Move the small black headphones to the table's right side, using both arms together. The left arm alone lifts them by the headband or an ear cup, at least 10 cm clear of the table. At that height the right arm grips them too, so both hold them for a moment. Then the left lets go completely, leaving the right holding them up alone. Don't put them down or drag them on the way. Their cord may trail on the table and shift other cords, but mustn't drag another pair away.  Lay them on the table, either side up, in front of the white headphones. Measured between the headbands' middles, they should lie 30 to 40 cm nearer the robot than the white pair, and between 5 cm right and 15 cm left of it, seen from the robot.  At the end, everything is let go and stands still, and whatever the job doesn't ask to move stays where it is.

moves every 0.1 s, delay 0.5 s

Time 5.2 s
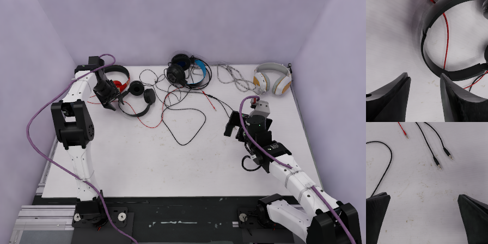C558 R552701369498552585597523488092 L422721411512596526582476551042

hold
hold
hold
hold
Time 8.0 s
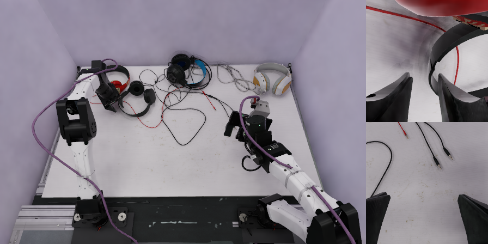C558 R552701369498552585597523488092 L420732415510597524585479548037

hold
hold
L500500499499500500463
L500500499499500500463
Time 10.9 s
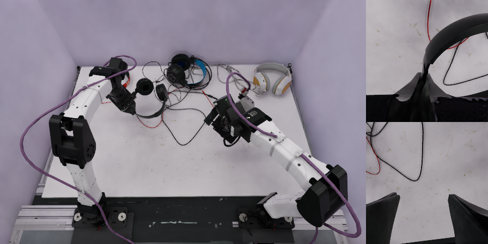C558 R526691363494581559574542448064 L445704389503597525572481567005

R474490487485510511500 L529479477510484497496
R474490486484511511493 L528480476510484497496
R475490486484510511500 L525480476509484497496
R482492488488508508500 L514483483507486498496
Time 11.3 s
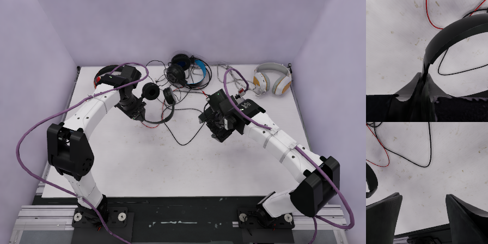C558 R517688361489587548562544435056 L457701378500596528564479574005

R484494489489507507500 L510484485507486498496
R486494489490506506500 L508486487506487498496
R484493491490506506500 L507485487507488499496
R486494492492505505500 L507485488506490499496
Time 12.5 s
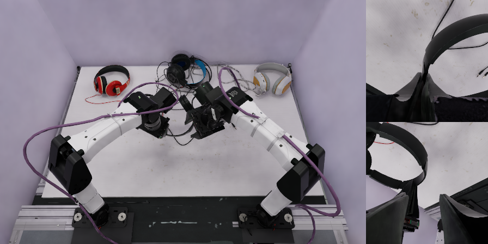C558 R503683357475593529539537415042 L477698360494594533547474584005

R496498495497500500500 L498482503507496498496
R498499495 L497481505507497498496
R498499496 L497481506507497498496
R498499496 L497481506507498498496
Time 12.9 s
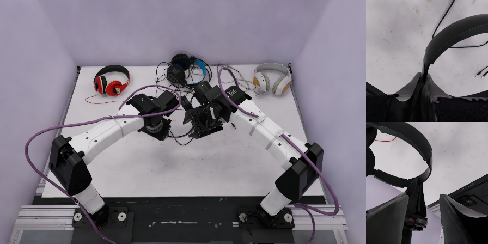C558 R501682356474593527536535414042 L479698358493594533545474585005

R498499496 L497481506507498498496
R498499496 L498483505507498498496
R499499498 L499486504505499498496
L499492502503499499496
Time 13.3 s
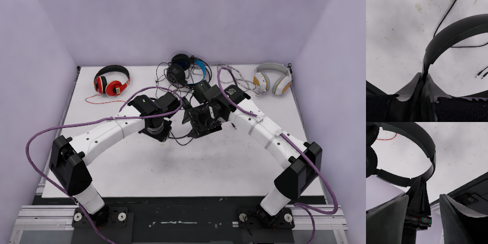C558 R501682356474593526536535413042 L479698357492594533543474586005

hold
L500503500
L501503499
L501503499
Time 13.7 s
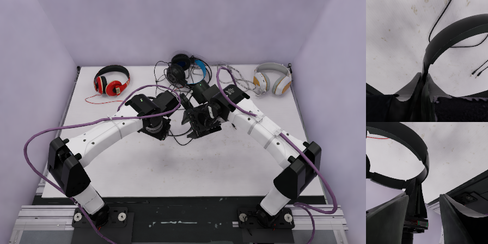C558 R500681355474593525536533413042 L478694358493592538541468585005

L501503499
L500503500
L500503500
L500503500
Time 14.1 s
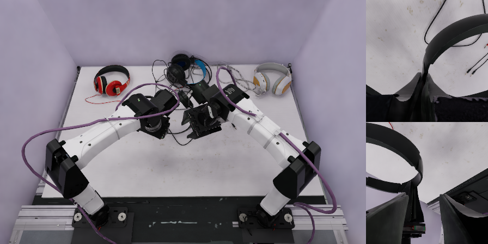C558 R500681355474593524536533413042 L478693359493592539541467585005

L500503500
L500503500
L500503500
L500503500
L500503500
L501503500
L501503499
L501502499
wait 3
R496507503499501500500
R492514506497502500500
R490520508496502500494
R489522507496502501494
R491519506497501501500
R494517503
R497518501
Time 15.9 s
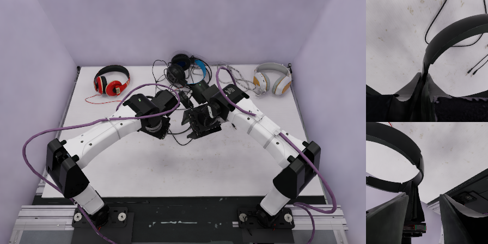C558 R500682355474594524536532413042 L478693359493592539541467585005

R498519500
R499519500
R498519500
R499519499
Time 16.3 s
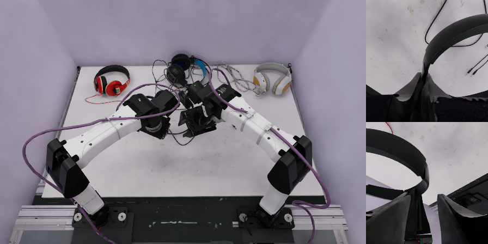C558 R496687358474594522535531411036 L478693359493592539541467585005

R499517499
R500514498
R500512497
R501511496
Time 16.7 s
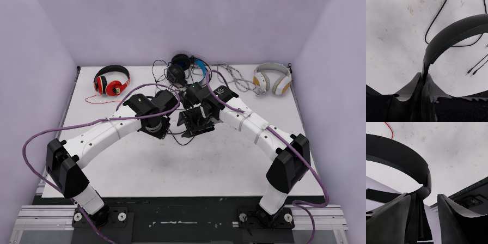C558 R496689359473594522535531411036 L478693359493592539541467585005

R502511496
R502511496497501499500
R502511495497501499500
R502509496
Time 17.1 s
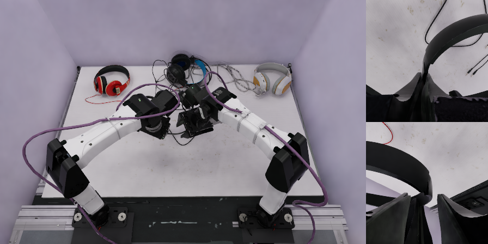C558 R495691360473594522534531411036 L478693359493592539541467585005

R501504498
hold
hold
hold
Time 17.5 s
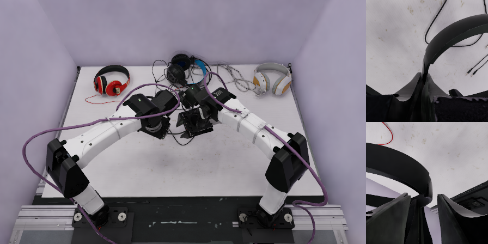C558 R495693360474594521534530411036 L478693359493592539541467585005

hold
R500500499500500499463
R500500499500500499463
R500500499500500499478
R500498503501501500492
R501498504501502501493
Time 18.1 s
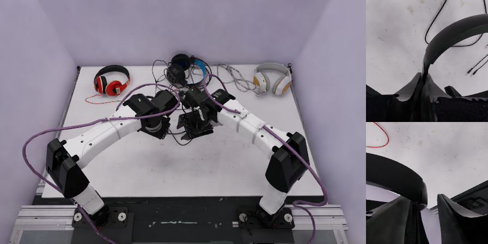C558 R495694359474594520534529410036 L478693359493592539541467585005

R501498504501502501493
R500498503
R499498502
R499498502
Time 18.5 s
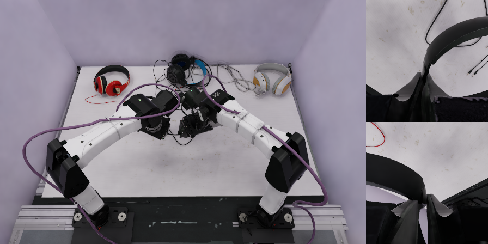C558 R495694358475595519536527411008 L478693359492592539542468585006

R499498503
R499498503
R499498502
R499498502
R499498502
R499498502
R499498502
R499498502 L500500500500500499532
R499498502 L500500500500500499532
L500501500500501500526
R502500497501496499493
R503501495500495498493 L498501500501502502500
R503501495500496498493 L497501500
R503501495500496498493 L497500500
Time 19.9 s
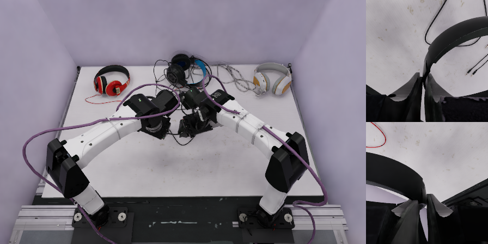C558 R494694359474594520531528409007 L479693359493592538539467586035

R503501496499497498493 L496488497
R503501496 L495476493
R503501497 L485468491501504501509
R501500498 L475461490501506501509
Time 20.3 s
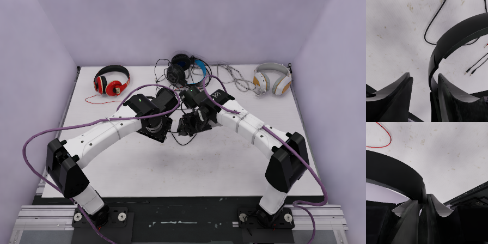C558 R494694360473594521531529410007 L479693359493592538539467586036

R511500503500499500493 L462470490501509501524
R521500506500498500493 L453479492500510501518
R533501511499496501493 L450489494499512501529
R539499511499495501493 L451498493498515502518
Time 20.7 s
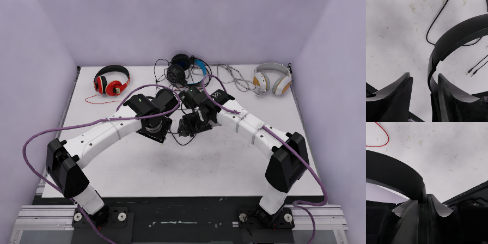C558 R495694359474594520534529410007 L479691358494592538540468586039

R540496510499493502493 L459501495498516501525
R539496507500491503493 L465500497499516500514
R538497505499490503493 L481498499500514499509
R538499504499490503493 L494498500501511499500
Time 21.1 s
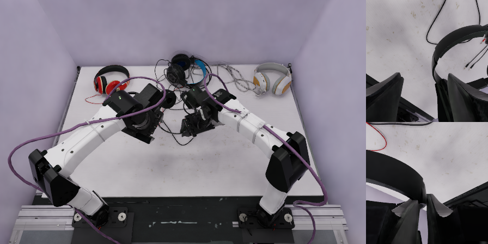C558 R499695360476595519535527410007 L468683357496591541544465583065

R538498505499489503493 L503499500501508499500
R537499505498489503493 L504499500500505499500
R537499505498489503493 L503498501500503499500
R536499506498489503493 L503498501
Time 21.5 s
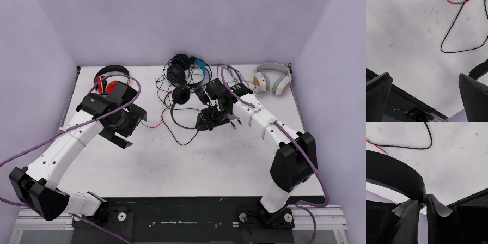C558 R513696366476595518537526411007 L453684355498592539552468579092

R534499508498489503493 L502498502
R534500511498489503493 L502498502
R533500512498489503493 L501498502
R534500512498490504493 L500498502
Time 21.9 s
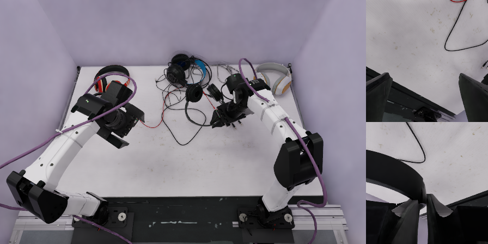C558 R530697369475596516543525413007 L452684355501592539557468576092

R534500512498490504493 L500498502
R535500512498490504493 L500498502
R535500512498490504493 L500498502
R534500511498490505493 L500498502
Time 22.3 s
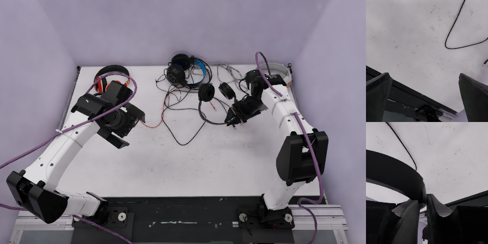C558 R542697372475596513548524415007 L453684355502592538558468575092

R534500511498490505493 L500498502
R534501510498490505493 L500499502
R534502510497490505493
R533504510497491505493
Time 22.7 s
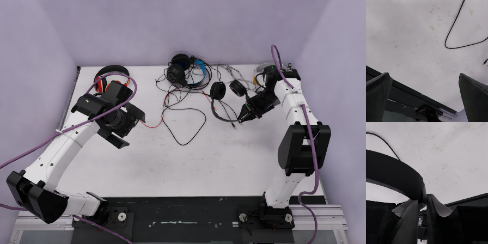C558 R556698376475596510553522418007 L453684355502592538558468575092

R533507510497491505493
R533510508496491505493
R532514507496491505493
R531518507496491505493
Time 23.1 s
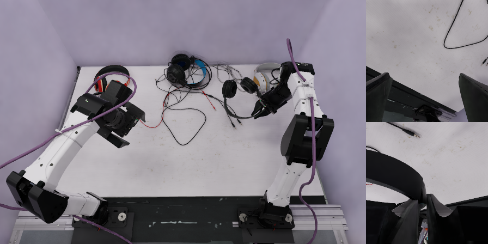C558 R570699381475596508558522422007 L453683355502592539558467574092

R527525504496491504493
R524530503496491504493
R517536502496491504493
R513539503497492503493
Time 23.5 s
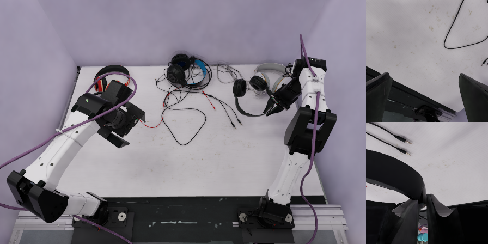C558 R584702386474596505565521427007 L453683355502592539558467575092

R510542503498493503493
R508541504499494502493
R505535502498495503493
R504533501498497503493
